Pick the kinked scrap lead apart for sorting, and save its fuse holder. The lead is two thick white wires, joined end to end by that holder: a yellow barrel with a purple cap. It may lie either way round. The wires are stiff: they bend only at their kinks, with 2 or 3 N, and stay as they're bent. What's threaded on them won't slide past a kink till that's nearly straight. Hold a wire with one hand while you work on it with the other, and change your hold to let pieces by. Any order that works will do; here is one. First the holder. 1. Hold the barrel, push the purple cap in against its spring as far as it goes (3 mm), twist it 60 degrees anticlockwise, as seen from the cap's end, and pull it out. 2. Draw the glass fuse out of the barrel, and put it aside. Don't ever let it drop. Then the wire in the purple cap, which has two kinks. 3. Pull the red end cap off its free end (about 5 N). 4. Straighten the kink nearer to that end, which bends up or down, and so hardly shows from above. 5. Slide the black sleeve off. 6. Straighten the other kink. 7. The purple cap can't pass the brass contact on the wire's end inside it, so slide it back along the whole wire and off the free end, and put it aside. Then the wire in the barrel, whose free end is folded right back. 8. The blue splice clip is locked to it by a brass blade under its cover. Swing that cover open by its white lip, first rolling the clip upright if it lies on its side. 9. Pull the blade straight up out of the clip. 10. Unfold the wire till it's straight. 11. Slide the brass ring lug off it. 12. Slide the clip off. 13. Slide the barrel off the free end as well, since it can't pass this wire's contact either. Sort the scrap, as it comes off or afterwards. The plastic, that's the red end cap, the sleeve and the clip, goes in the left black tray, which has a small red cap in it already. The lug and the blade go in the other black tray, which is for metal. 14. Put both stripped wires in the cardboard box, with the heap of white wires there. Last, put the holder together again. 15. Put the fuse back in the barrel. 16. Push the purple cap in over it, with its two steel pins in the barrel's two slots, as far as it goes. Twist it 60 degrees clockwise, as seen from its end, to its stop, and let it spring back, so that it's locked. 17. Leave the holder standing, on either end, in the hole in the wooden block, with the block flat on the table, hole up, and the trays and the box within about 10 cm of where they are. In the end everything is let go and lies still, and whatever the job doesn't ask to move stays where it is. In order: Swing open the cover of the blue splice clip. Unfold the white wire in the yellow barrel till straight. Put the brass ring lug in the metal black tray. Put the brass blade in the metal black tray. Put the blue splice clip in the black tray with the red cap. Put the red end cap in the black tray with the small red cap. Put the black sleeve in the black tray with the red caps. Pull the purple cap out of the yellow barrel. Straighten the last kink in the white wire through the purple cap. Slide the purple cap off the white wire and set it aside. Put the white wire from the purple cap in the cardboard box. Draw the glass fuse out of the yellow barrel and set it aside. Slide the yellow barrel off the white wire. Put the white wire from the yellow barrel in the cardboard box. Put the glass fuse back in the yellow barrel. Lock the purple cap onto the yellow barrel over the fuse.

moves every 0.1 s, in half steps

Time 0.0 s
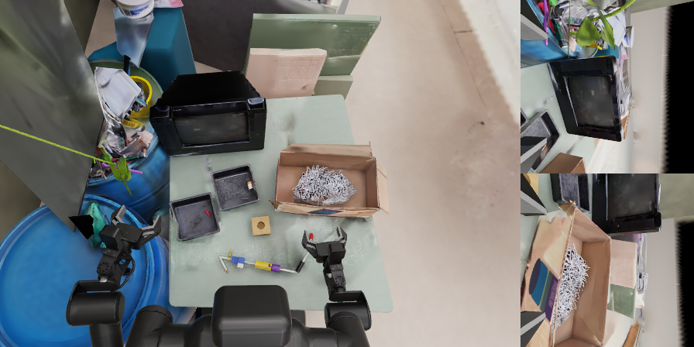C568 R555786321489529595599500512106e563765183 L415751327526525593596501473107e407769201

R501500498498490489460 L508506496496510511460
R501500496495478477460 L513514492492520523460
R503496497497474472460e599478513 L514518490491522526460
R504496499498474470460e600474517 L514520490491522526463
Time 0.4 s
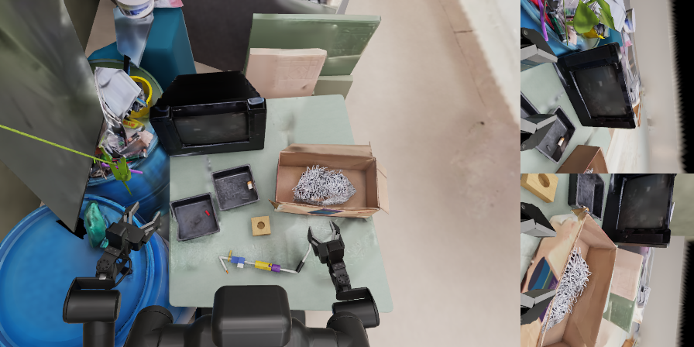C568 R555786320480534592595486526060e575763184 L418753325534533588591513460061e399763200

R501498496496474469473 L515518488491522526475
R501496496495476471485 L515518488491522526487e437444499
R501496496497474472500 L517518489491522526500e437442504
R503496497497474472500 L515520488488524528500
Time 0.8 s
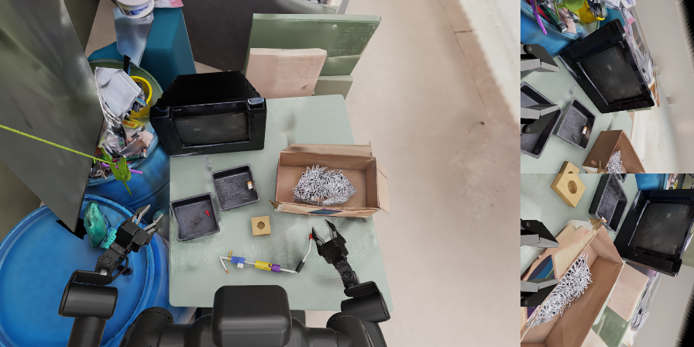C568 R555786319471542586584468544040e589758188 L422757323540546579579526445043e387753201

R503498497495474471500 L514518490491524526500
R503498497495474471500 L514518490491522526500
R503496497497474472500 L515520488489522526500
R503496497497476472500 L517516489491524526500
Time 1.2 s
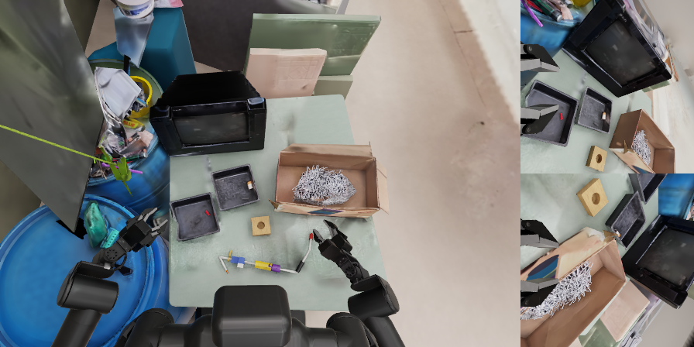C568 R555786318465551579566454559040e601751194 L425760321542559569563535431043e378743205

R503498497495476471500 L517516489491524526500
R503498497495474471500 L517516489491524526500
R503496497497474472500 L517518489491522526500
R501496496496474473500 L517518487491522526500
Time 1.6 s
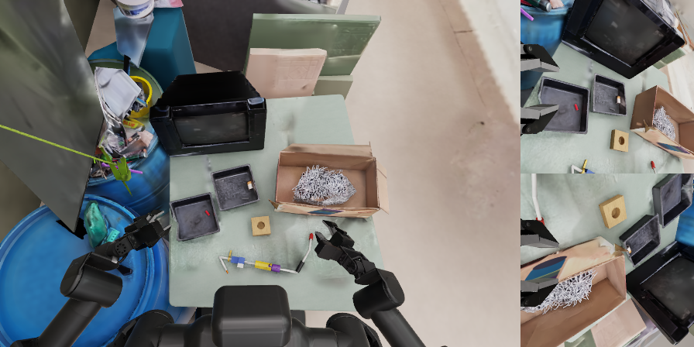C568 R555786317463563569541445573040e612742203 L428764318540572556541541418043e370732214

R498498495495472473500 L520518486491524526500e469444547
R497498497495472473500 L519520488491526526500e472444552
R496500494496472473500 L522522486489526526500
R496500494496472473500 L524524487490524524500
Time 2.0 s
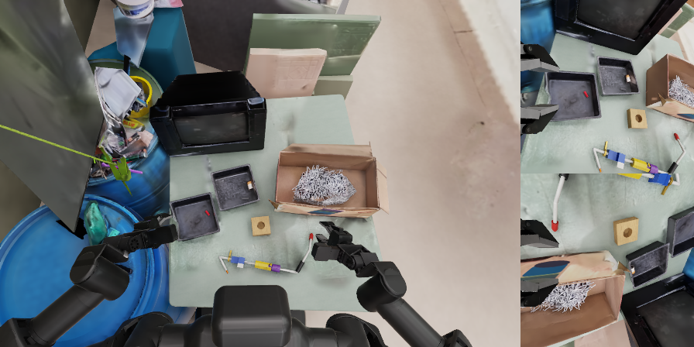C568 R555786316463571560518442580040e619734211 L432768316535582546521541411043e366724223

R491504490492472474500 L524526485490524524500
R488506492491472476500 L528530480488526523500
R479510488490472480500 L535536478484528522500
R472516484488470481500 L537540479485528520500
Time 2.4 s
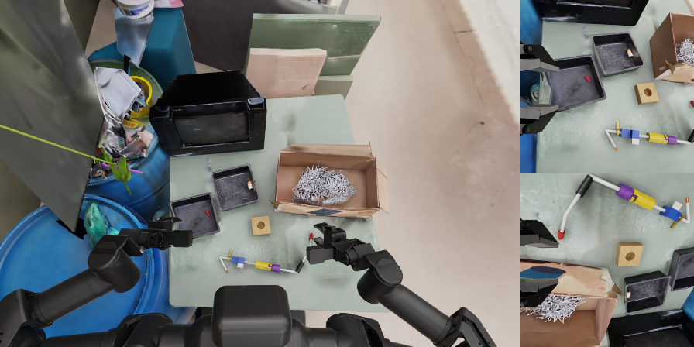C568 R551788313464581547492448585040e624726223 L438774313529590532498534406043e364715238

R459522478482474490500 L537544479483524518500
R453526477482480496500 L538548477483522513500
R446526477481488506500e479592506 L541548478485520507500
R432524481483494518500e472606497 L542548476486516504500
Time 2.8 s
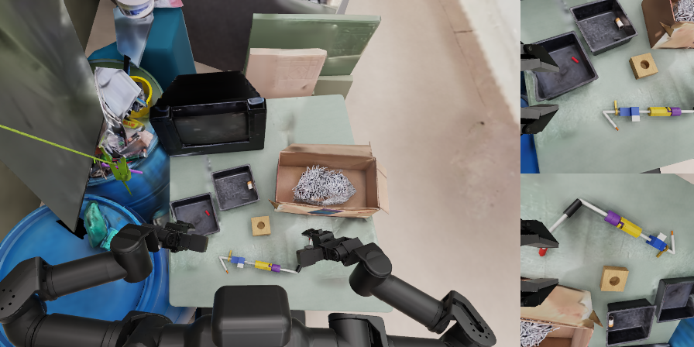C568 R539794307457585529482460590040e622731231 L447784308525595517480523405043e367708256

R436526482484502522500 L541548478485512499500
R441528480483506524500 L541548478485508495500
R440530477482508528500 L540546482486504491500
R440530477481510530500 L542546483486502487500
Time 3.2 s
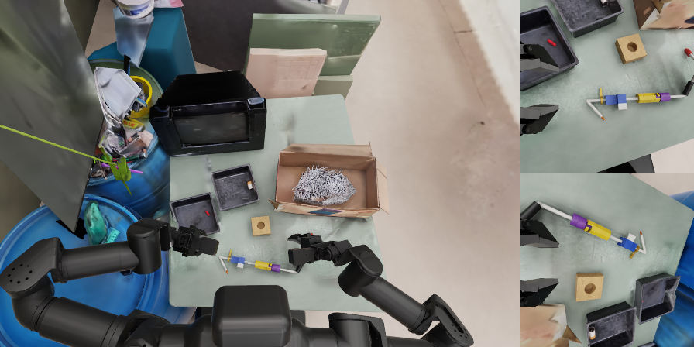C568 R528799303444580522492468594040e617743229 L455792304531595508477515404043e371707265

R441532475480512529500 L542548483486500485500
R443530476482512528500 L540548482487498483500
R443530476482512528500 L541548480485498482500
R441532474480512529500 L540548482485498482500
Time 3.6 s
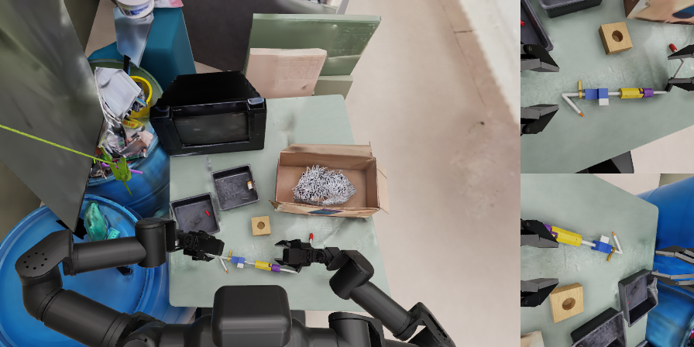C568 R516804299431570518506481598040e611753225 L464801301543590499479509403043e373711270

R446530477482510528500 L539544484488498485500
R456526481486508523500 L532538486489498488500
R465522484488508517500 L525530488491500490500
R480514489492506510500 L512518496496500494500
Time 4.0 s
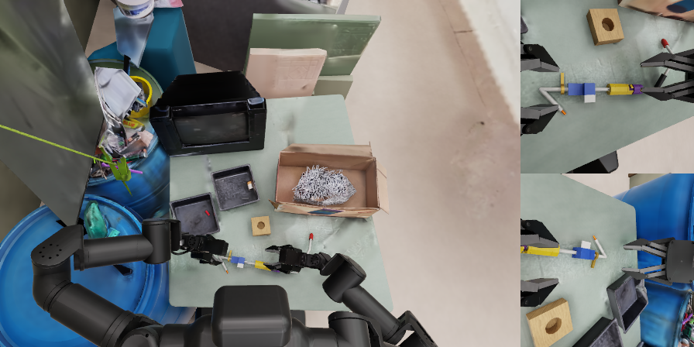C568 R508809295422561516513491599040e605760221 L470808298550586493480504402043e376715274

R484510492496504507500 L512514496496500494500
R481510494495504509500 L514514496496498494500
R480510491492502510500 L512514496496498494500
R486510493494502506500 L511512498
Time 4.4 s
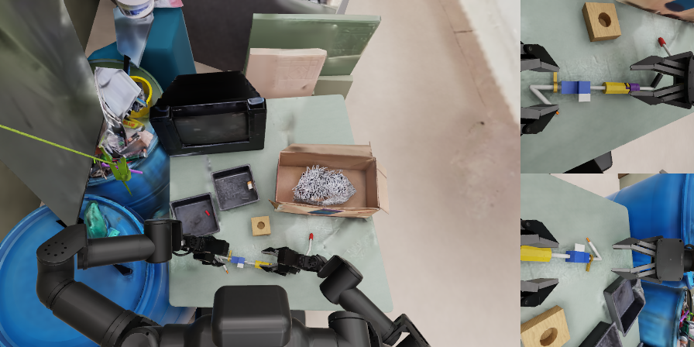C568 R505810294419557516516496599040e602762219 L472811297553584491481502402043e377717275

R489508494496502505500 L510510497497500497500
R489506494496502505500 L510508497
R489508494496504505500 L509508499497500497500
R487506495496504507500 L510508497
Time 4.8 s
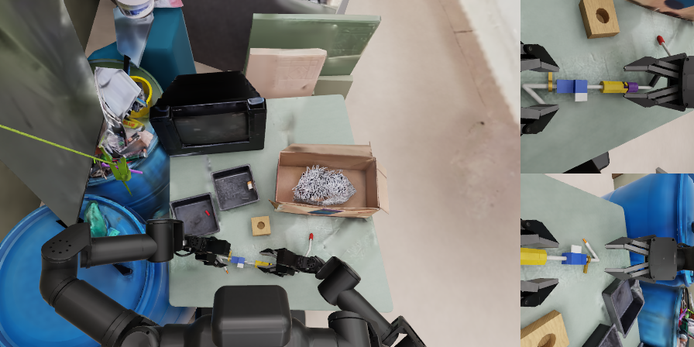C568 R503811293417554516518499598040e601763218 L474813297555583490481500402043e378718276

R489506494496502505500 L507506498499498497500
R497504497 L504502499
hold
hold
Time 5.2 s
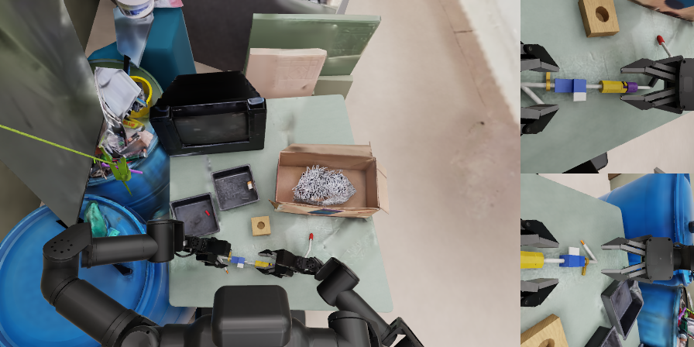C568 R502812292417553516519500598040e599765218 L475813297556582490482500402043e379719278

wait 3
R482522504 L517516500
R466542507 L530532498501502498500
R472530503 L523524495
R477524505 L514524496
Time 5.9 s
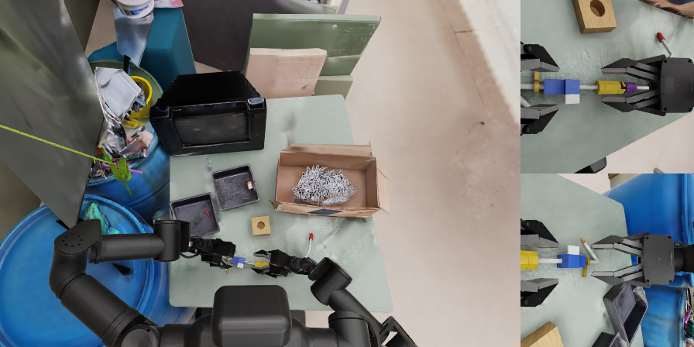C568 R497818293417553516519500598040e595768219 L479818296557582490481501402043e382722281

R476526509 L515526499
R471526505499502502500 L516526497
R482516502 L509516499
R485512501 L504514499
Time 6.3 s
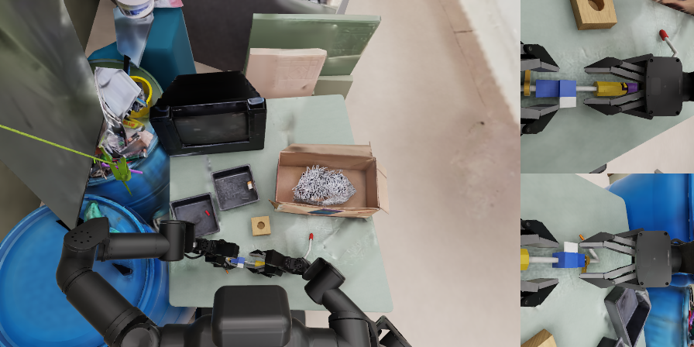C568 R493822294417553516520501598040e591770220 L481822296557582490481501402043e385724283

R485510506 L503516499
R484510505 L501516498
R486508504 L498514499
R487506502 L498512499
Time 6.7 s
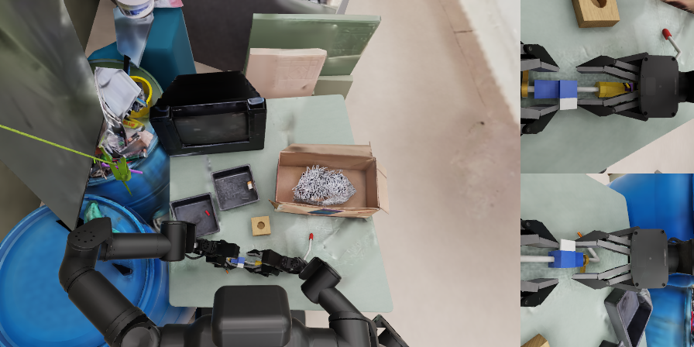C568 R490824295417553516520501598040e589772221 L482824296557582490481501402043e386726284

R489506502 L499512497
R489508502 L499512497
R490506503 L499512497
R493502502 L499510497
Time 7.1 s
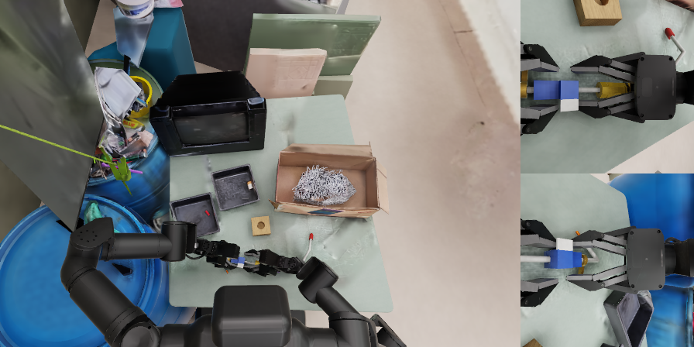C568 R489826295417553516520501598040e588773222 L482826296557582490481501402043e387727284

L499506497
L497502497
hold
hold
hold
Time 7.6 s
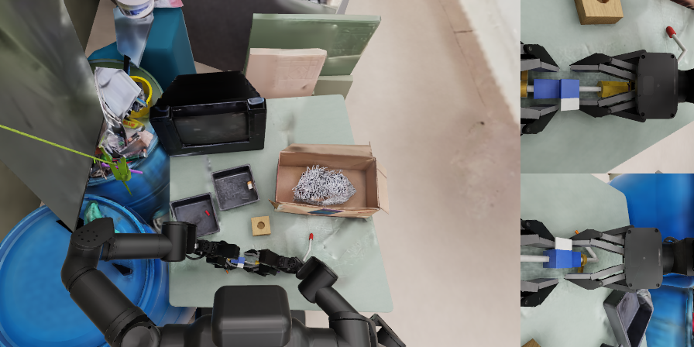C568 R488826295417553516520501598040e587773222 L482827296557582490481501402043e387727284

hold
hold
R497500501 L500500500499500502460
R497500501500498500500 L500498500499500502460
L503498499500500500470
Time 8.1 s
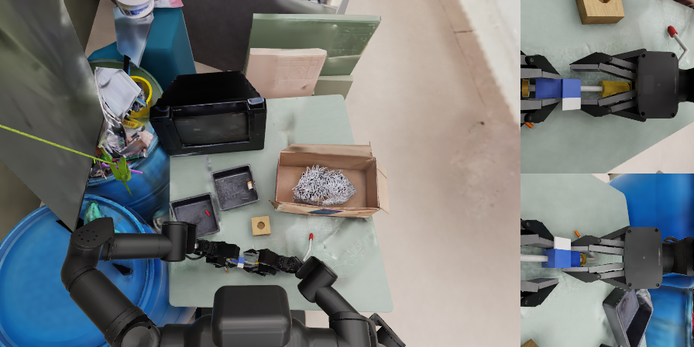C568 R488826295417553516519500598040e587773223 L481827296556582490481500402024e387727284

L503498499500500500477
R499480502 L502500501500500500476
R501458504 L500500500500500500476
R503450522
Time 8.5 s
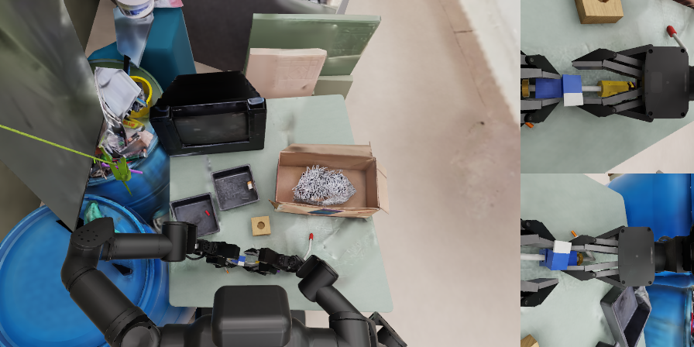C568 R489822296417554516519501598040e588773223 L482826296556582489481500402024e387727284

R504456537
R512472546
R519484551
R544494526503502497500
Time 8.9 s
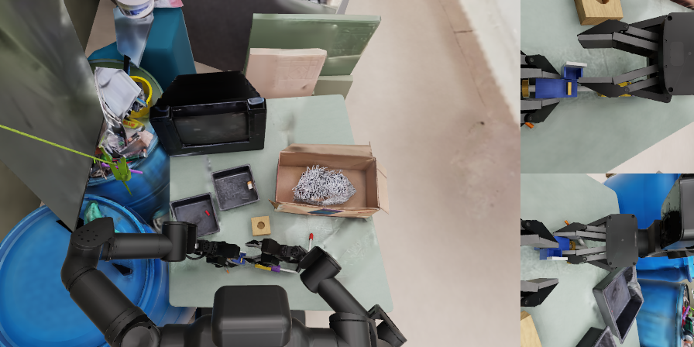C568 R491817303416553515518501598040e589772227 L482826296556582490481501402024e387727284

R564496499502502494500
R565500470498500489500
R560504459496500486500
R557504456497500484500
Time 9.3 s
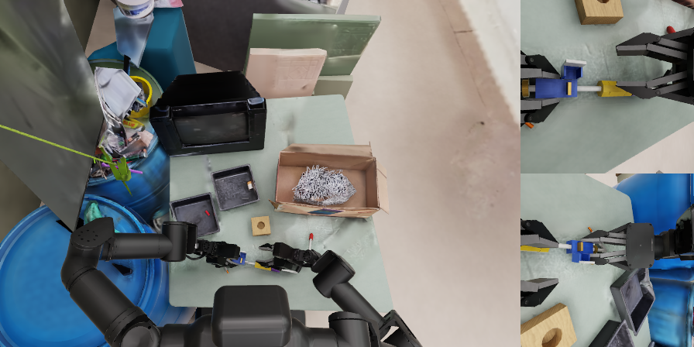C568 R504818298421559515519500598040e598766223 L482826296556582490481501402024e387727284

R559506457496500482500
R534502474498500489500
R531504479499500491500
R534508476499500491500
